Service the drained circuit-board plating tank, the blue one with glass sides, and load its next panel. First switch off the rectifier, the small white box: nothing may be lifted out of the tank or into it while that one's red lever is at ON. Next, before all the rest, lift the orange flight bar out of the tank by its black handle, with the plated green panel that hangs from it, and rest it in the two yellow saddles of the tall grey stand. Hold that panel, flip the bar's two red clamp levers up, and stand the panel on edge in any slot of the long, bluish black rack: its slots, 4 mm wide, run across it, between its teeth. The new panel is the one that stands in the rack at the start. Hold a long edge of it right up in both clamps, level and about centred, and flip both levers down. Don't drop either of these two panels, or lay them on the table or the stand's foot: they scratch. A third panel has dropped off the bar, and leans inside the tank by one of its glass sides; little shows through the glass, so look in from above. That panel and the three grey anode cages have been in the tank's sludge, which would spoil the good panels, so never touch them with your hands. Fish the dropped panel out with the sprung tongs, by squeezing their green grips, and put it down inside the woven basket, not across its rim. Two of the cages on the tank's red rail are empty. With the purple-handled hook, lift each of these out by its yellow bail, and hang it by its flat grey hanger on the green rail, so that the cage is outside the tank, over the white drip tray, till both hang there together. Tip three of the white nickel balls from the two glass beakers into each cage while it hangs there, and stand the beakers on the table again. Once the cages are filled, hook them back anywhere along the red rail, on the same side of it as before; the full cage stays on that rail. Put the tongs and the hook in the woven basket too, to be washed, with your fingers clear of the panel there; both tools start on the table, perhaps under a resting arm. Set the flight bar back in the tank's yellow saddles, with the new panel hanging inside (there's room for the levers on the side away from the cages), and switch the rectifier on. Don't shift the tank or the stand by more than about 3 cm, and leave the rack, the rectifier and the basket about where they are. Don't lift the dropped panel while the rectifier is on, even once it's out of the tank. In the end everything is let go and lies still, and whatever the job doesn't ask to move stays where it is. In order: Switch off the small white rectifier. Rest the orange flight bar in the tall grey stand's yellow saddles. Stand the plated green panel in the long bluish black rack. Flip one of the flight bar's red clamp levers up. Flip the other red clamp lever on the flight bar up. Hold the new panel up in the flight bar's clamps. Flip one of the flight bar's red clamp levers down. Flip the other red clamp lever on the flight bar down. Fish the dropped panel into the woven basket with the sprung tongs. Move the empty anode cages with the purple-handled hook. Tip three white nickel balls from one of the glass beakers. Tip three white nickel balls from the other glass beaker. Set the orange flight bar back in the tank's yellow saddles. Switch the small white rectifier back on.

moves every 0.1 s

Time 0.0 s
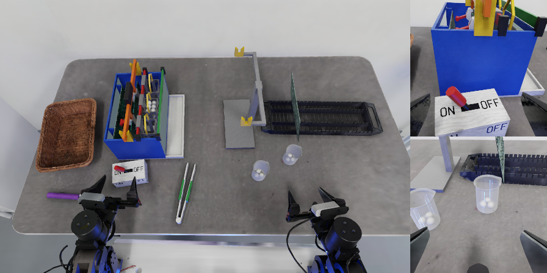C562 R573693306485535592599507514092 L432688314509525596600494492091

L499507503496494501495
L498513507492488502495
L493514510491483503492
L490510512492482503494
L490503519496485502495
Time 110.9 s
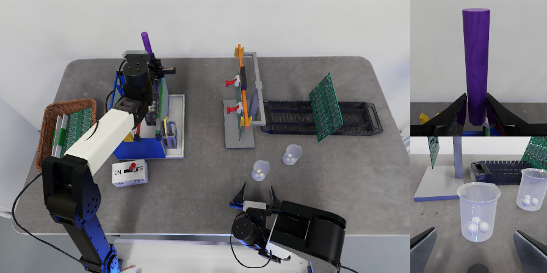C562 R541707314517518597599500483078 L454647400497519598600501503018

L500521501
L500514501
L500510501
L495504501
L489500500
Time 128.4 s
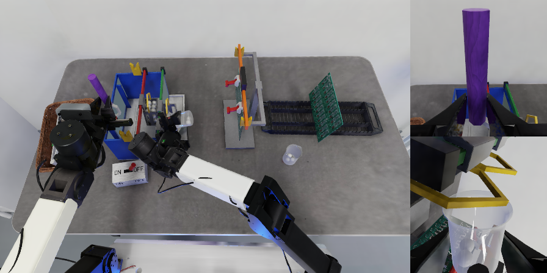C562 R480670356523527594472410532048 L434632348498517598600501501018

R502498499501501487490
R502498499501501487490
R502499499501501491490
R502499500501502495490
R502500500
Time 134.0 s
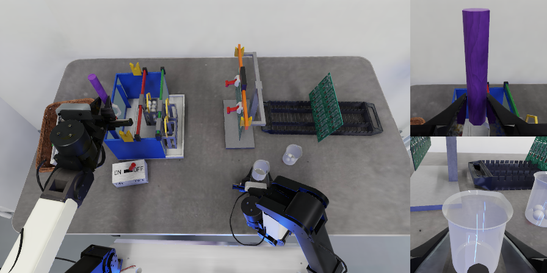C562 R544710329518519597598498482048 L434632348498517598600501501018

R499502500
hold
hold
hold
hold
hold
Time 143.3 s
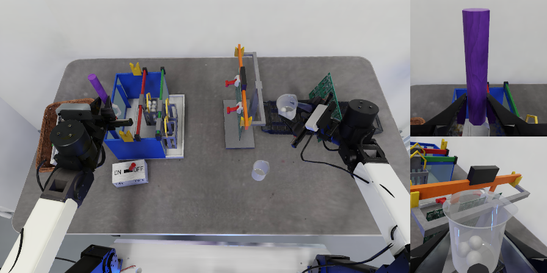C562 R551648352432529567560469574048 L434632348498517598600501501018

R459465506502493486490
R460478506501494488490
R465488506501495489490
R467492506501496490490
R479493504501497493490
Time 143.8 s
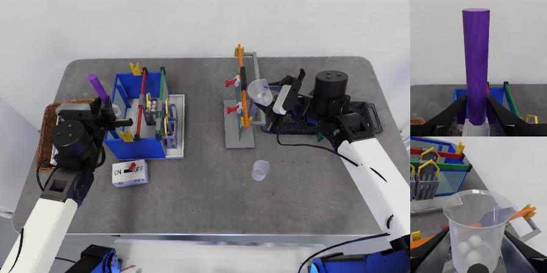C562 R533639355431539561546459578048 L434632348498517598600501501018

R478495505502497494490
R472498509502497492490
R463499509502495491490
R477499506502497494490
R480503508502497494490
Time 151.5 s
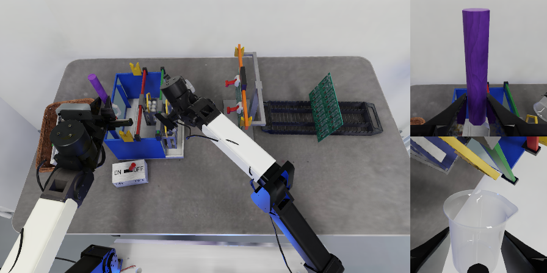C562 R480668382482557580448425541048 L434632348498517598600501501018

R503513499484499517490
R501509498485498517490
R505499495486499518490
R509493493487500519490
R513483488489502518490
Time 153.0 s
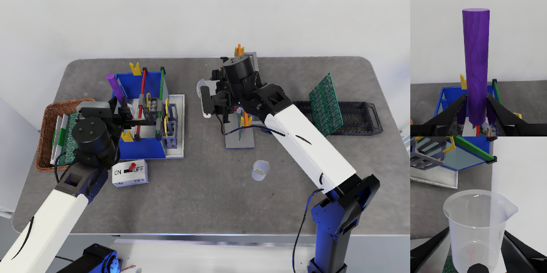C562 R502648368454561564497427568048 L444634350500519598600502499018

R514487490497501508490 L517496505501497499490
R520490486496502509490 L525496507501497499490
R527483484496503511490 L533499509
R514483490499501508490 L518499506
R516490491498501508490 L517499505
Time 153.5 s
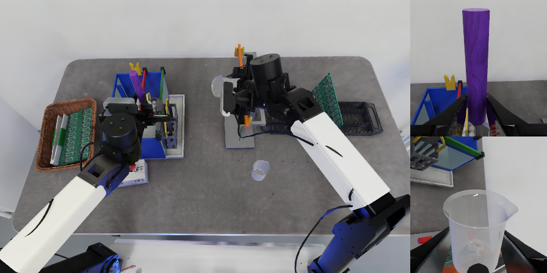C562 R513640363450557565509428569048 L456635353500520598600502500018

R523496488496502510490 L523500506
R532491487496504512490 L531502507
R517489491499502509490 L518501505
R517495492498501509490 L516506503
R524502491497501511490 L520512502502499498490
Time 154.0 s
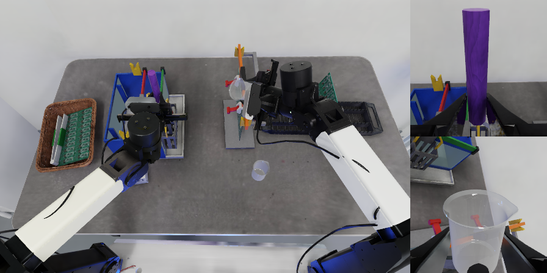C562 R526640357447553566523434571048 L468638355499518598600502501018

R534502491496503512490 L526519502
R518497494499501509490 L515515501
R517502494498501510490 L504503500
R523509493497502512490 L498497500
R531512493496504513490
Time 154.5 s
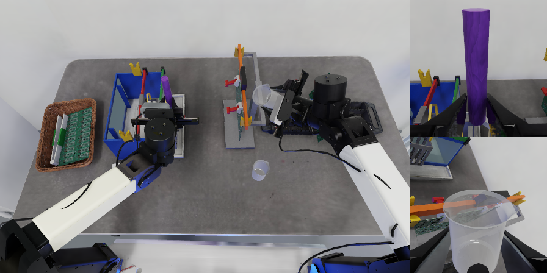C562 R541643354444547568538441571048 L473643355499518598600501501018

R516504495498501509490
R513508495499500510490
R518515494498501512490
R525521494496503514490
R513510496498501510490
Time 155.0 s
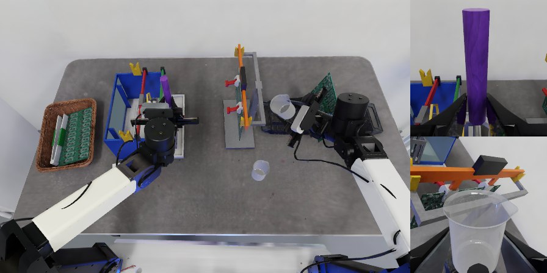C562 R552652352442541570551451571048 L473642355498518598600501502018

R509511496499500510490
R511519494498501512490
R516528493496503514490
R514528493497502514490
R511526494498501514490
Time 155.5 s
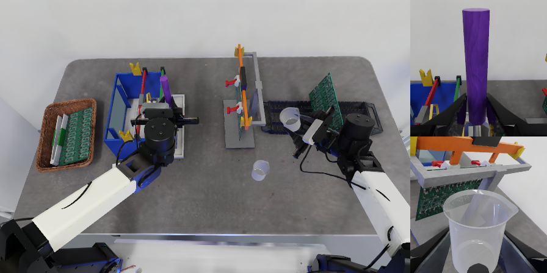C562 R560665349439534572563465569048 L473642355498518598600501502018

R510527494498501514490
R505515496499501510490
R505515496499501509490
R507522495498501511490
R507525494497501510490
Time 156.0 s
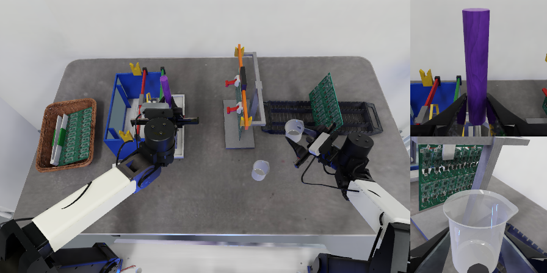C562 R565678347439527574571479567048 L473642355498518598600501502018

R506523494498500510490
R508524494499500511490
R506520495498500508490
R504519495499500507490
R505525495499500508490
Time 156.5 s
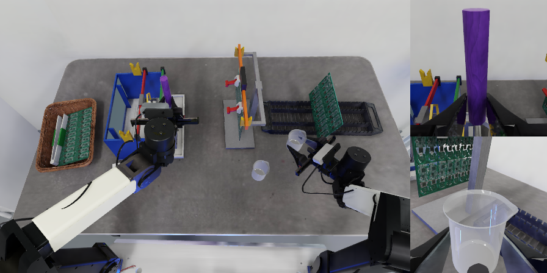C562 R569690345438522575575490565048 L473642355498518598600501502018

R504522495498500507490
R503519497500500505490
R502521497501500505490
R502524495499500505490
R500517497500499503490
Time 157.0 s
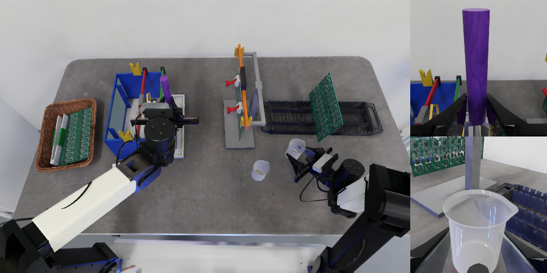C562 R571702344439519577578498563048 L473642355498518598600501502018

R498513498
R497512498
R498510498
R497508498
R497506498
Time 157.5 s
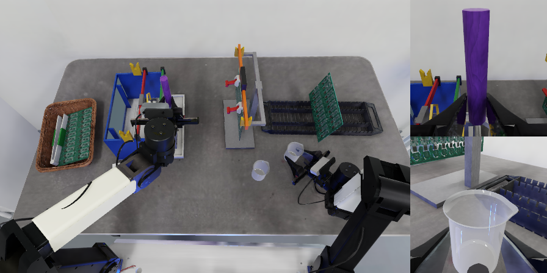C562 R572708344439518577578498563048 L473642355498518598600501502018

R497506498
R497507498
R497508497
R497506497
R497503497
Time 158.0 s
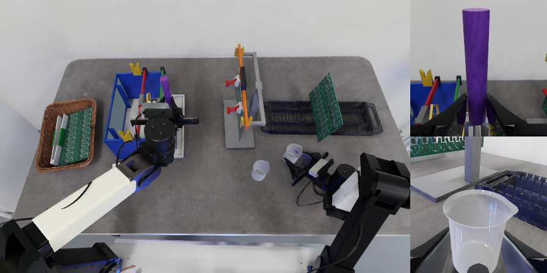C562 R572711344439518577578498563048 L473642355498518598600501502018

R497501498
R497501498
R497501497
R497501497
R498500498
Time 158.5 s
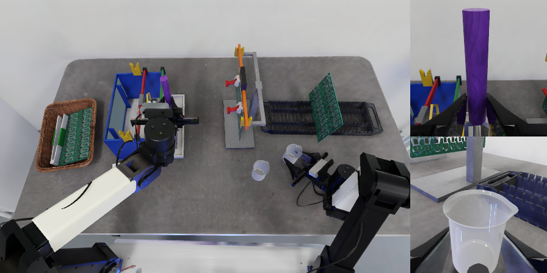C562 R571711343438518576577498564048 L473642355498518598600501502018

hold
hold
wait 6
R500500500500500500527
R500500500500500500527
R500500500500500500523
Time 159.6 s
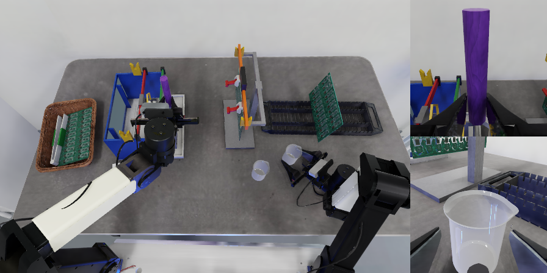C562 R571711343437518576577499564071 L473642355498518598600501502018

R500501500500500500505
R500501500
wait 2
R507496493
R514492486
R517490482
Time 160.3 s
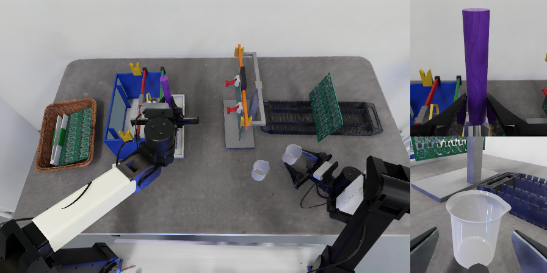C562 R574708340438518576577499564074 L473642355498518598600501502018

R514491483
R509494488
R510485488
R512474485
R508482489
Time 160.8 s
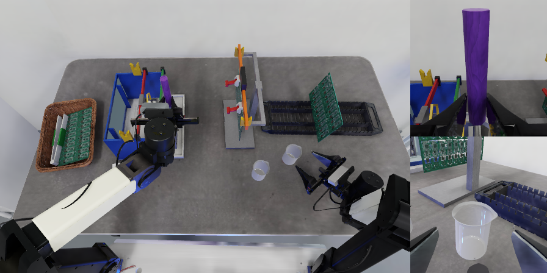C562 R580699334438517576577497564074 L473642355498518598600501502018

R502498494
R500504498
hold
hold
hold
hold
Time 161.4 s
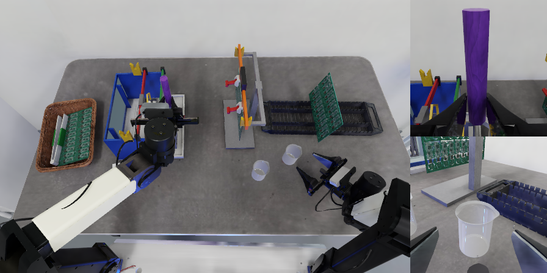C562 R580700333437518576577499564074 L473642355498518598600501502018

L500511501
L500521501
L500528501
L500526501499501500490
L499519501
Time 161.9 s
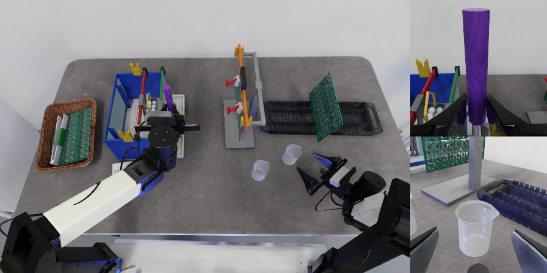C562 R580700333437518576577499564074 L473651355499518598600501501018

L499515501
L493508500
L487504499
L483501499
L483502499
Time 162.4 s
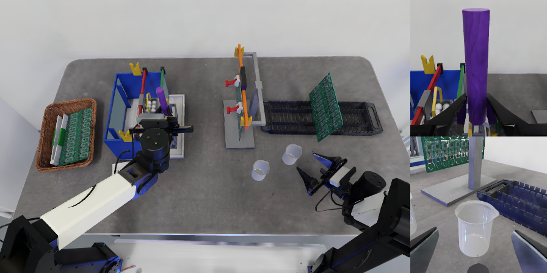C562 R580700333437518576577499564074 L468653355499518598600499501018

L490495499
L497487499
L502479500
L503475500
L504466500
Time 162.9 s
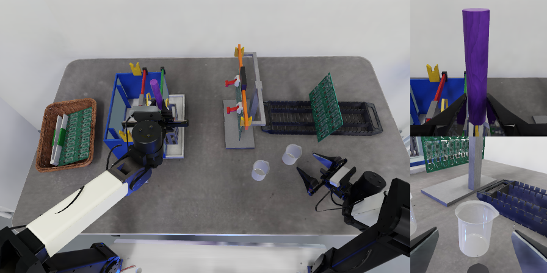C562 R580700333437518576577499564074 L466646355499519598600500501018

L506459500
L504453499
L503452499
L499454499
L496457499
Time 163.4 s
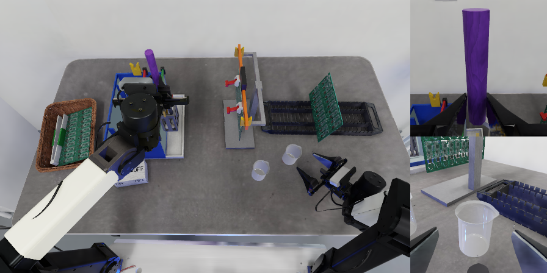C562 R580700333437518576577499564074 L468619356500517599600499500018

L487474499
L479489499
L476501500
L479501500
L483502500
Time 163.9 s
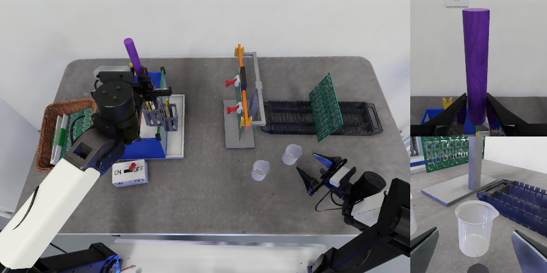C562 R580700333437518576577499564074 L459614355498519598600499502018

L492503500
L494502500
L493502500
L491502500
L492501500
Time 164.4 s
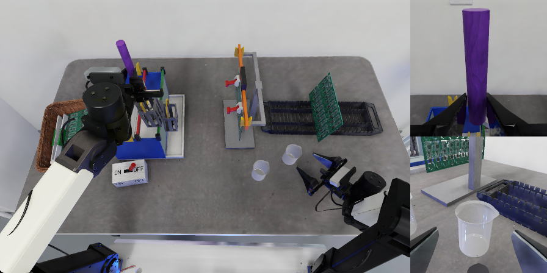C562 R580700333437518576577499564074 L454615355499519598600500501018

L493500500
L493500500
L494500500
L497500501
hold
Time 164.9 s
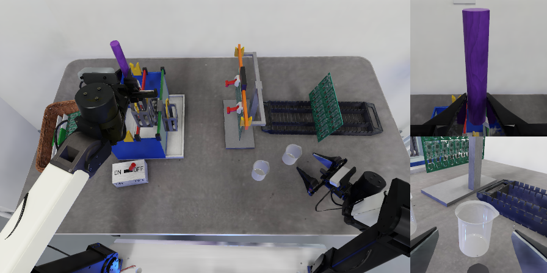C562 R580700333437518576577499564074 L452616355499519598600500501018

hold
hold
hold
hold
hold
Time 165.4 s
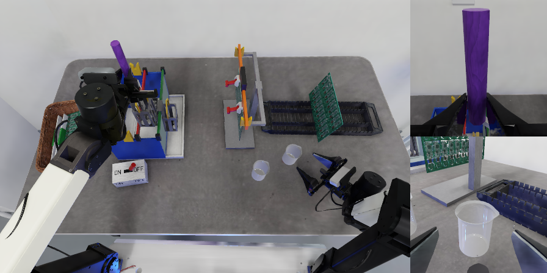C562 R580700333437518576577499564074 L452616356499519598600500501018

hold
hold
L497504499
L495509497
L496518498
L499524499
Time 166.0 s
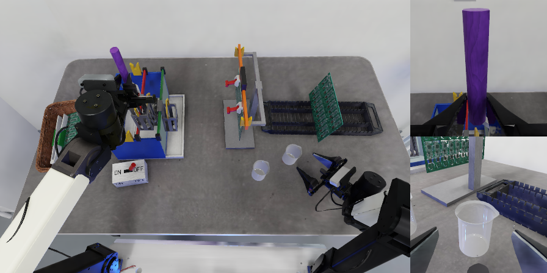C562 R580700333437518576577499564074 L450621355499519598600500501018

L500530501
L500533501
L500522501
L499519500
L497522500
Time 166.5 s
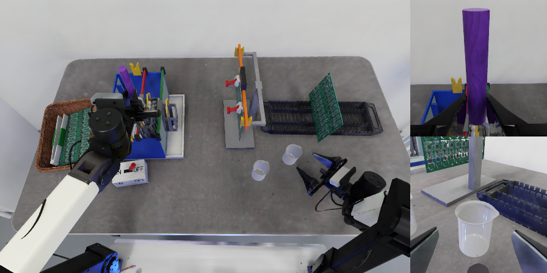C562 R580700333437518576577499564074 L450635355499519598600500500018

L498527500
L499524501
L500520501
L500519501
L501518500
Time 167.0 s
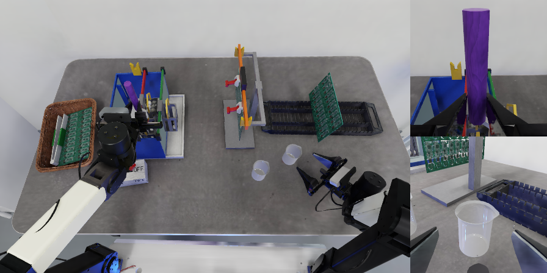C562 R580700333437518576577499564074 L449647355500520598600500500018

L501517500
L501516501
L500518501
L507513501
L514505501
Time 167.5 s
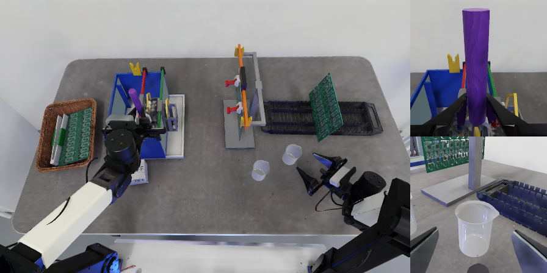C562 R580700333437518576577499564074 L451655355500518598600500500018

L518500501
L517498501
L510494501
L503490500
L499473500
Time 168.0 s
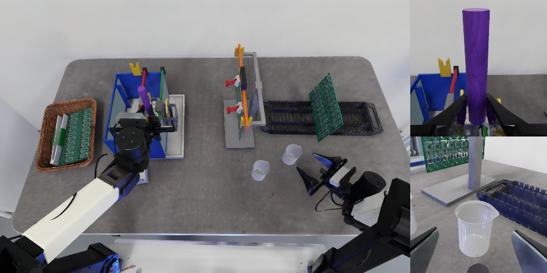C562 R580700333437518576577499564074 L457650355500517598600501500018

L499458500
L506464509
L513481518497499501490
L519501526495499501490
L518506527496499501490
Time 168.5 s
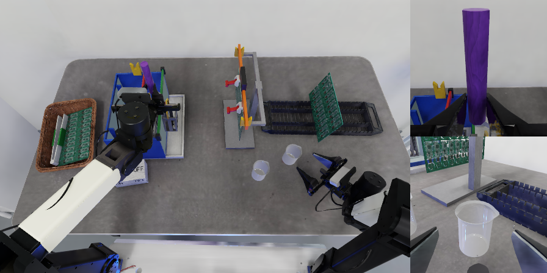C562 R580700333437518576577499564074 L461637362500517598600500500018

L516505523
L511504516
L510505511
L510507509
L510508507
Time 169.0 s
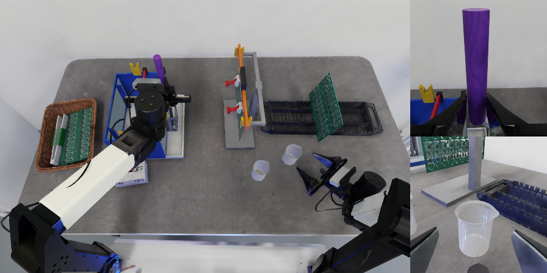C562 R580700333437518576577499564074 L468639370499519598600501501018

L508507506
L506505505
L506504505
L506505504
L505505504
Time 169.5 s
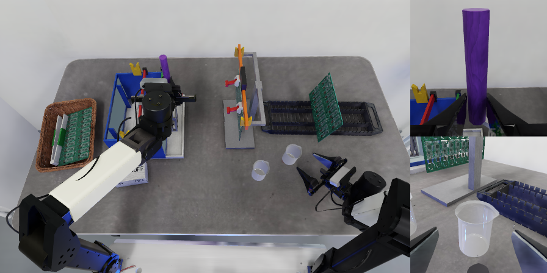C562 R580700333437518576577499564074 L471642372499519598600501501018

L505505504
L503503503
L502502501
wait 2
L500502501
hold
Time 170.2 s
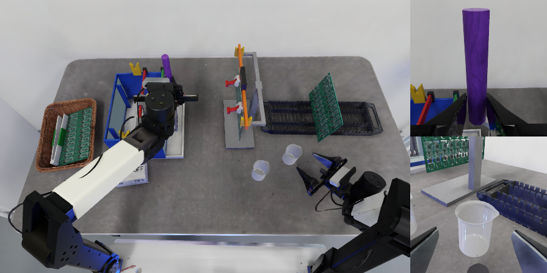C562 R580700333437518576577499564074 L472642373499519598600501501018

L500502500
L500502500
hold
hold
hold
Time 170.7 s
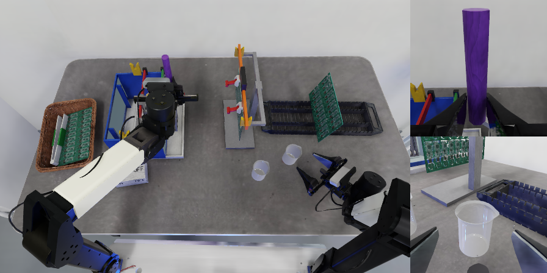C562 R580700333437518576577499564074 L472643373499519598600501501018

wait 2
L500510500
L500521499
L500526499
L500523499500501499490
L500515500
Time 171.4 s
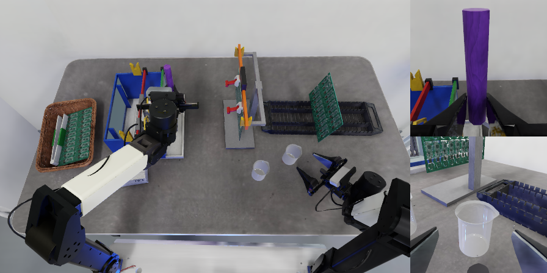C562 R580700333437518576577499564074 L472652372499520598600501501018

L500512500
L493506500
L487502499
L482499499
L483498499
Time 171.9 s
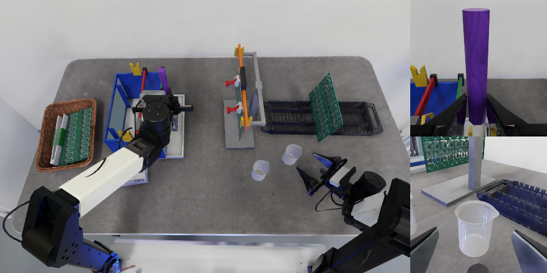C562 R580700333437518576577499564074 L467654372499520598600500501018

L491491499
L498483499
L502472499
L504465499
L506455500
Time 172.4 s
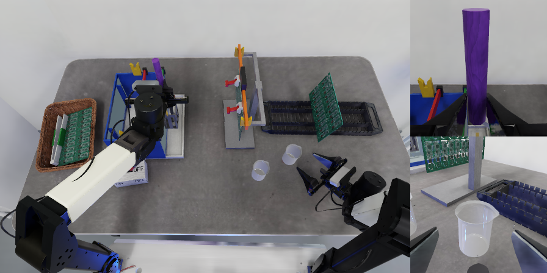C562 R580700333437518576577499564074 L466643373499520598600500501018

L508447499
L504443499
L500443498
L496455505
L494467511
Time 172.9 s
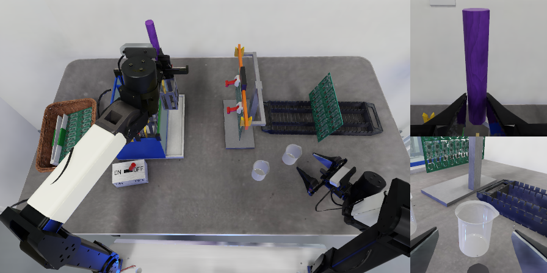C562 R580700333437518576577499564074 L468616374500518598600499500018

L493487522
L492498529
L492502533
L492500534
L489498531
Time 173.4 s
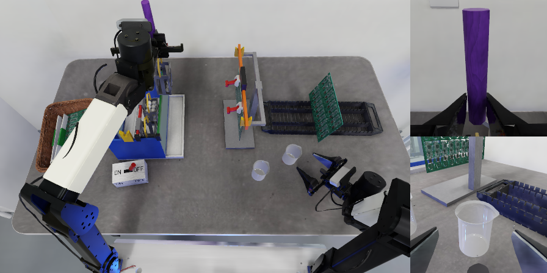C562 R580700333437518576577499564074 L464615387499521598600499501018

L487498528
L483499522
L483499515
L485499511
L488498508
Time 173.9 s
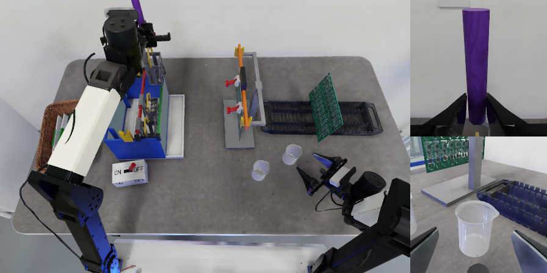C562 R580700333437518576577499564074 L455615398498521598600499502018

L491498506
L492498505
L493498504
L494498504
L494497504
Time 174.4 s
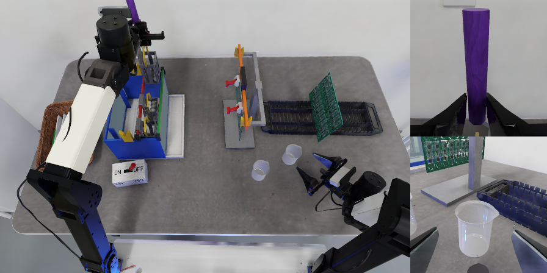C562 R580700333437518576577499564074 L451616400499521598600499501018

L494497504
L495497503
L497497502
L500496501
L501496501
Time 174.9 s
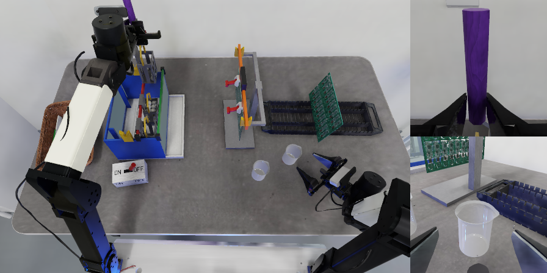C562 R580700333437518576577499564074 L449616401498522598600499502018

L501496501
L501497501
L501497501
L500498501
hold
